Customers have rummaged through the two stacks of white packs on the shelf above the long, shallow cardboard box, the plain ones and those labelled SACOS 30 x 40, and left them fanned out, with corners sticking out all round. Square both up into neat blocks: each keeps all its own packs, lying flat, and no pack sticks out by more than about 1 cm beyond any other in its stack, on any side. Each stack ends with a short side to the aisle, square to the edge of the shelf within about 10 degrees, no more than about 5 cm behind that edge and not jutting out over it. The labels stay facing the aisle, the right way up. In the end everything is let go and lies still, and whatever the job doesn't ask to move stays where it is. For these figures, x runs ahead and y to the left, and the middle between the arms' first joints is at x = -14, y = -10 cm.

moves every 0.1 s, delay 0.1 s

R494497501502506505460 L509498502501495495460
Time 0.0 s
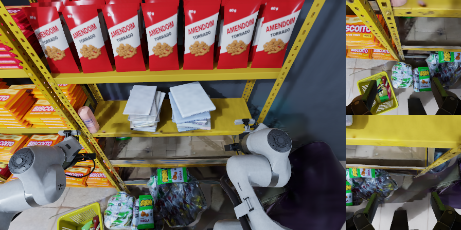C548 R569684358499589546600498507090e562640208 L387681348496587549600501506091e415638200

R488495501503512510460 L518496504502489490460
R484494501504514512460 L524495505502487489460
R485495501504514512460 L524495505502487489460
R486494502504514512460 L523495505503488489460
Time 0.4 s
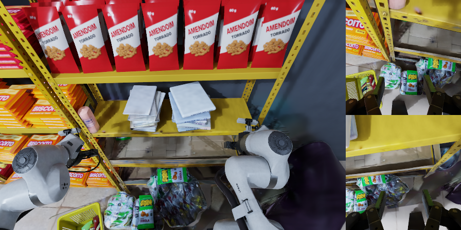C548 R564682358494586550599512490061e560642207 L394679350500586551597487521065e416638200

R486494502504514511460 L522495505503488489460
R485493501504514511460 L522496504502487489460
R485494501504514512464 L522496505502487489460
R486494501504514512474 L522495505503487489469
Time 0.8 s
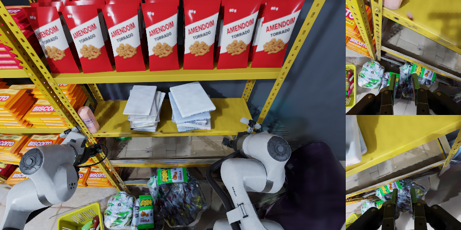C548 R559679359491583555592528474026e558644205 L402677352504584554589472535032e418639200

R486494502504514512484 L522496505503487489478
R485495502504515511494 L522496504502487489488
R485495501504514511500 L522496505502488489500
R486494501504514511500 L522495505503488489500
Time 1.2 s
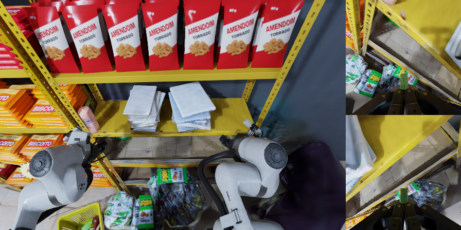C548 R552676359488578562576547455000e554649202 L413675355508580559573455551000e421641199

R486494502504514512500 L522496505503487489500
R486494502504514512500 L522496505503487489500
R486494502504514512500 L521496505502487489500
R486494501504515512500e480515496 L521496505502487489500
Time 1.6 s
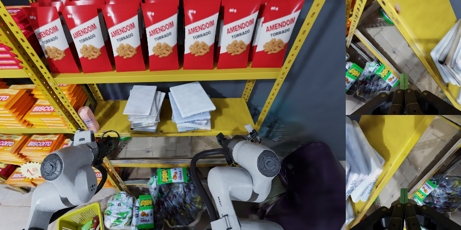C548 R546674360488573568556561444000e549653200 L422673358509576564554442561000e424642199

R486494501504515511500e478516497 L522495505502487489500
R487495502504515511500 L522495505503487489500
R487494502504514512500 L522495505503487489500e519508500
R486495502504512511500 L520496505502488490500e519508500
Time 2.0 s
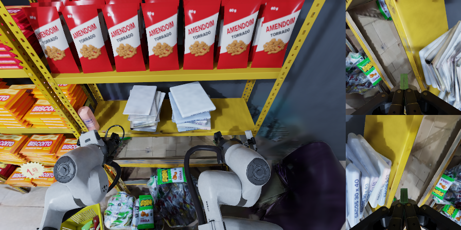C548 R540671360491568573531572438000e542659198 L431670360509572569531432567000e428643199

R489495501503511508500 L516497504502490492500
R492497501502509507500 L512497504501492494500
R496498500501505504500 L508499501501496496500
R496498500501504503500 L506499501501497497500
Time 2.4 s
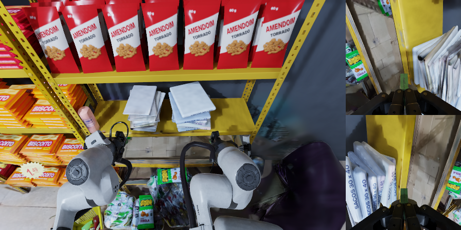C548 R536670361493564576513576437000e539663198 L437669362508569572514428568000e433646199

R495497500502505504500 L506498502501496496500
R494497500502505504500 L507499502501495497500
R496498501502504504500 L507498502501495497500
R496498501501504504500 L506498502501496497500
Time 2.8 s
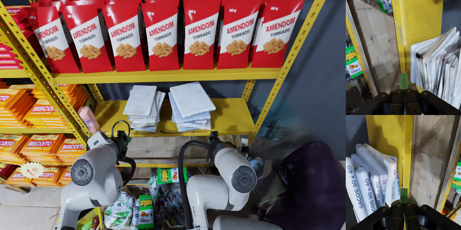C548 R534669361495562578505578438000e537665197 L440669363507568573507427567000e435646199

R496498501501505503500e490507501 L507499502501496496500
R497498500501503502500 L504499501501497498500e509505500
Le508504500
hold
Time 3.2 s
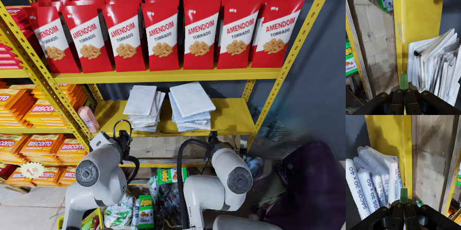C548 R533668361496561579499579439000e535666198 L442668364506566574501425567000e437647199

hold
hold
hold
R503508500 L509513500500501499500
R507516499500498501500 L518525499500502498500
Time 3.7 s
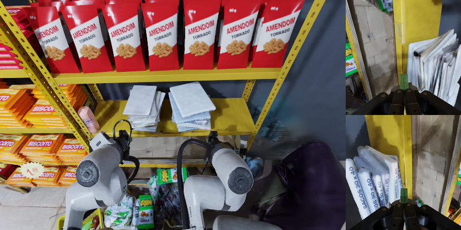C548 R533668361496562579499579438000e535666197 L442669363506567574501425567000e438648199

R510521499501497502500 L522533500
R505511499 L512518500
R504507504 L518505505502501499500
R506507508501499501500 L528500510503502498500
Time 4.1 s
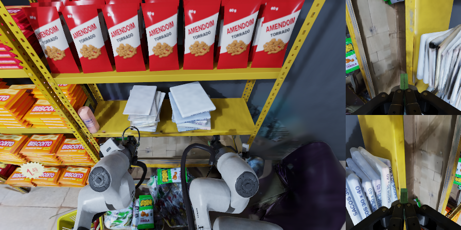C548 R536675361492561579499579439000e539666196 L449678363509566575501425566000e436646199

R510512511501498502500 L537504513502503497500
R506508507 L520503509
R504503510 L520500507501501498500e508494509
R506501515500499501500e497473515 L527501508502501499500e510494510
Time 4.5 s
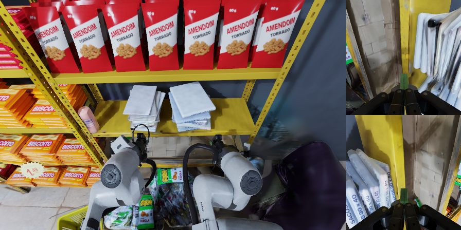C548 R538678364489560579499580439000e541659198 L460678367513564576501424565000e436640205

R510503522500498501500e498460522 L537503511503502498500
R507500515 L520502511
R505500513501499501500 L519502509501502498500
R506502513501498502500 L527502508502502499500
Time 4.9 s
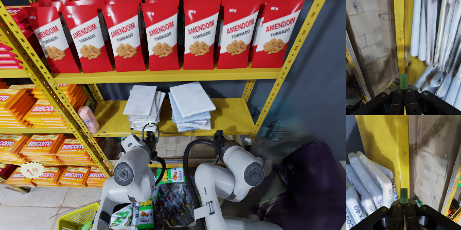C548 R541679370487560579499579439000e542648205 L471679371517562577501422563000e438637210

R509504518501497502500 L535502510502503498500
R506501515e505475518 L521502510
R503498510e499486513 L513501511501501499500
R505499508500499501500 L513501510
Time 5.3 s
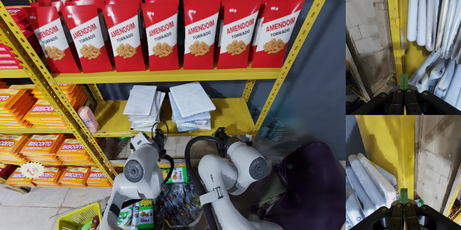C548 R543680376483559579499580440000e546639211 L481680375520560577501421561000e440633216

R506501509 L514502511
R505500509 L510501511501500499500
R503499507501499501500 L508500508
R502500505 L507501506
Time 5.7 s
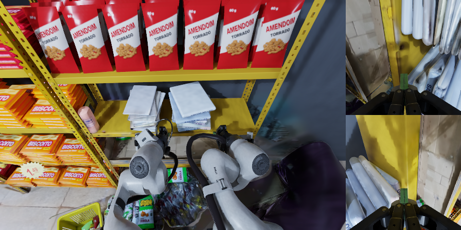C548 R545681378481559578499580440000e546635215 L485680378521559578501420560000e442630221

R502500505e498494507 L506501506500501500500
R502500505e493496507 L506501506
R503499505 L506501506
R503500505500499500500 L505500506501500499500
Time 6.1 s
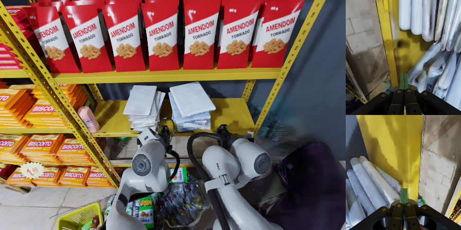C548 R546681380480559579499580440000e547633217 L488680381522559577501420560000e442628224

R501500503 L504500503
R501499502 L501501501
hold
hold
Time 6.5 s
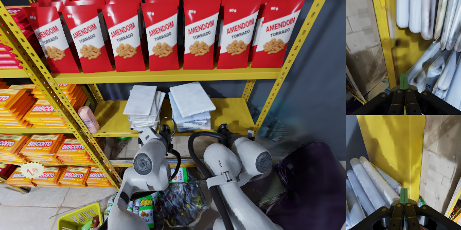C548 R547681381479558578499580440000e548631219 L489681382523558578500420560000e443627227

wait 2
R500503515498498502500 L501503514499499502500
R499506528497497503500 L501506527497498503500
R501505529497497503500 L502505529497497502500
R501502523499497502500 L503502523497498501500
R498500514499497502500 L504504514
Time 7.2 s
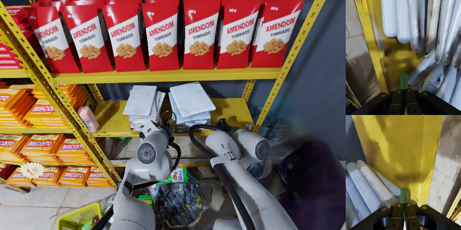C548 R547683389476561575499578437000e551622230 L488682390519561577501422562000e447626234

R498502516498497503500 L501504516498499501500
R501503516498498502500 L500502517498499501500
R500501512 L502501512
R499500506 L502501507499499501500
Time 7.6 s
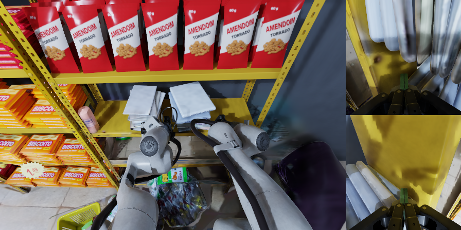C548 R546684396471562573499576435000e553618239 L489683396518563575501423564000e450626240

R499503503 L501505503
R501505501 L500507501
R501506500 L500506501
R500506500 L499505501
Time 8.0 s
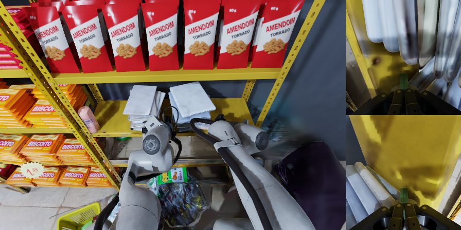C548 R546685397471562573499576435000e554617241 L489685397517564575501424565000e451626241

R500506500 L500506501
R500507500 L500506501
R500507499 L500505501
R500507499 L499505500
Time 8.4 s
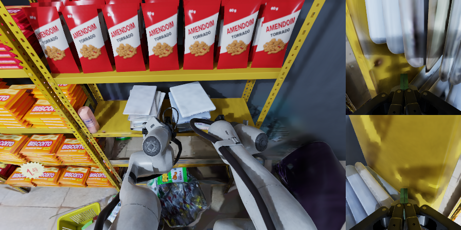C548 R546685397471561574499577436000e555617241 L489686397517563576501423564000e451626242

R500507499 L499505500
R500507499 L499505500
R500507499 L499505500
R500507499 L499505500
R500507499 L499505500
R500507499 L499505500
R498500499 L505498499500501499500
R497492499500499500500 L511491499501503498500
R495494499 L516494499503504497500
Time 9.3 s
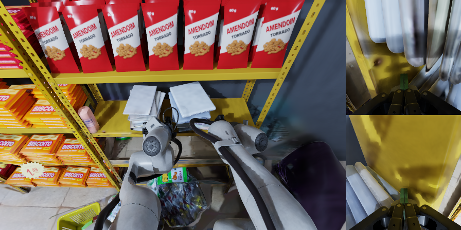C548 R545685397471561574499577436000e555617241 L490685397518563576501423564000e450626242

R496499499502500500500 L514501500503504496500
R494505499 L511505499502502498500
R492502500 L510502499
R490499500 L512498498
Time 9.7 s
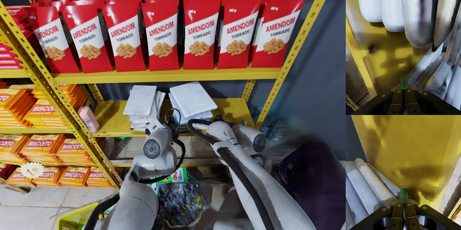C548 R543685397471560575499578437000e555617241 L495685397523559577501421561000e447623245

R486499499 L514499497
R486498496 L514497495
R487497493499498502500 L514496492
R488496488499497502500 L515495488
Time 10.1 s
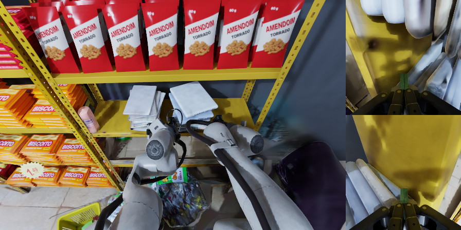C548 R543685397473560575499578438000e555617240 L496685397521559578501420561000e450625243

R489496484499497502500 L516495484
R488496483500497502500 L516495483
R488496484500497501500 L515496484
R488496484 L516496485
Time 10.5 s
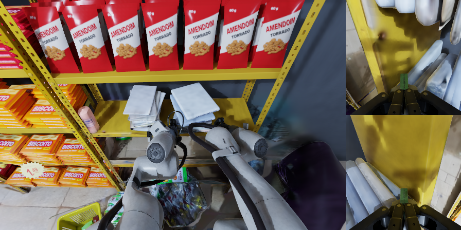C548 R544684392472560575499578437000e554620234 L497685392521560578501421561000e450627239

R488497484499498502500 L516496484
R488497484499498502500 L516496484
R488497484499497502500 L516496483
R488497484500497501500 L516496484
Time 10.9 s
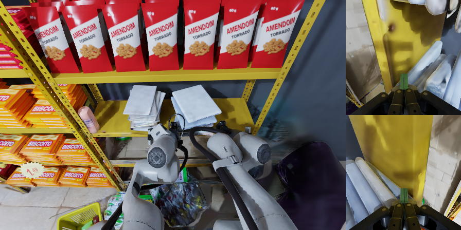C548 R545684387473560575498578437000e553624228 L498685389521560578501421561000e450628234

R488497483500497501500 L516497484
R488497483499497502500e490518479 L516498484
R487497483499497502500e488519479 L516498483
R488497484499497501500 L516498482
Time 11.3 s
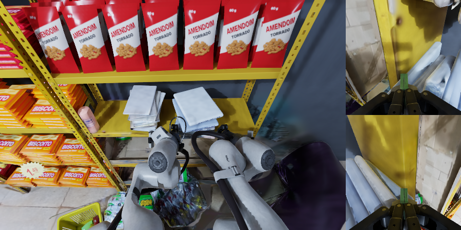C548 R546684381473560575498578437000e551629221 L499684384521559578501420561000e450630230

R488497484 L516498482
R487498484500497502500 L516498483
R488496485500497502500 L516498483
R487497490499497502500e493515488 L516498487
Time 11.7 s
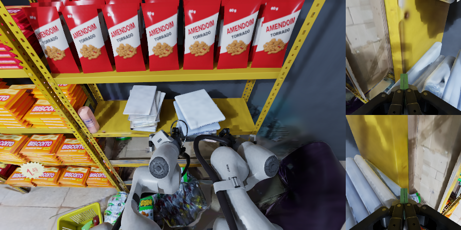C548 R548684375473560575499578438000e546636213 L500684379521559578501420561000e450633224

R490497495499498501500e491509494 L511499493
R493496498500499500500 L507499497
R496497499 L504499498
R499497499502500500500 L502499499
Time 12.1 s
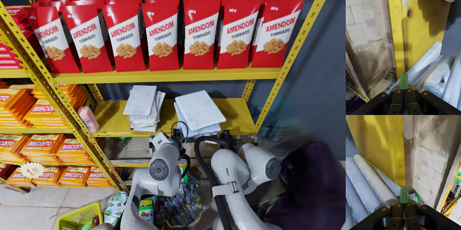C548 R548684373474561575499578437000e543639211 L500684378521560577501421561000e449633223

R502497499 L499499500
R505497499502501499500e491506498 L496499501501501499500
R504499499e489505499 L495500502
R503500499 L497501501
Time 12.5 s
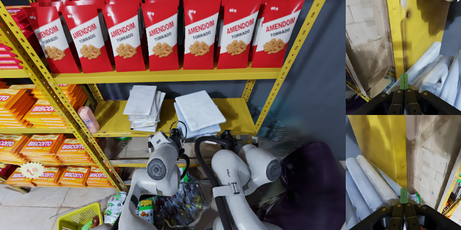C548 R549684373475559577499579439000e543640210 L500684378523559578501420560000e448632224

hold
hold
hold
hold
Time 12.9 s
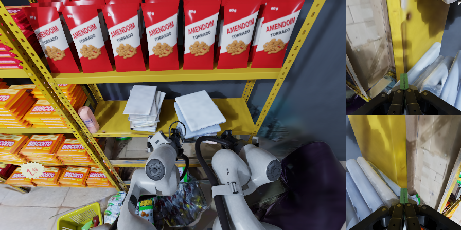C548 R550684373475559577499579439000e541641211 L499684378523559578501420560000e447631225

R506494505501502498500 L491494498
R513488512502504497500 L481487496501500500500
R520475520503504497500 L485475505502500500500
R523467524 L496467515502500500500
R517458525503500500500 L505459525503500501500
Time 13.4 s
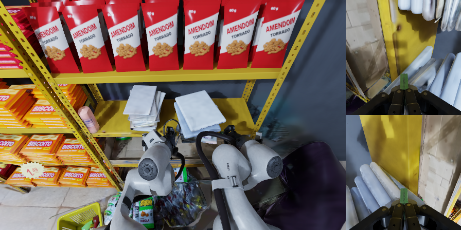C548 R555676378480557580499581442000e539637215 L494677379523557579501419558000e444631222

R509457524503499500500 L506454527503500500500
R494466527502494503500 L514465510
R488475530501490506500e521472530 L517476497501500500500
R486479535501487508500 L519480489
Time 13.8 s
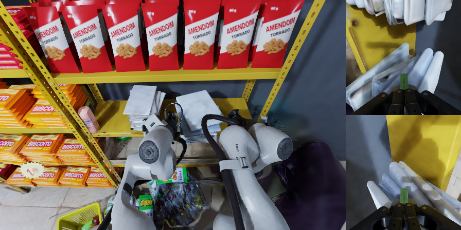C548 R556662387477553581499583445000e540630222 L496662387524554581501417556000e448630226

R485477535502487508500 L518479490
R486486518501492505500 L515487497
R491495504 L511495502
R491502493 L506503504
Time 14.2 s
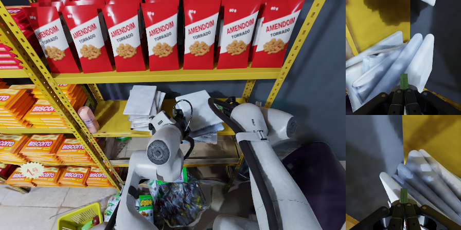C548 R550654399458549576499584446000e550619236 L505654383524553581501416555000e451635223

R490500495 L509500502
R487500494 L507498497
R484500490 L504498493
R482500486 L501499490
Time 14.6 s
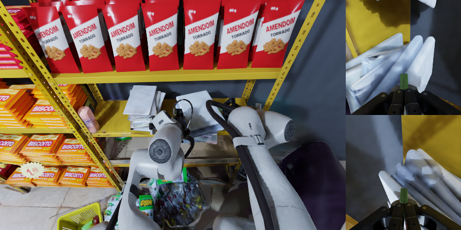C548 R549654397460549578499584446000e549621233 L504655384522554581501416555000e452635223

R482500486 L501500489
R482500488 L502500489
R482500489 L502499490
R485500492 L505499493
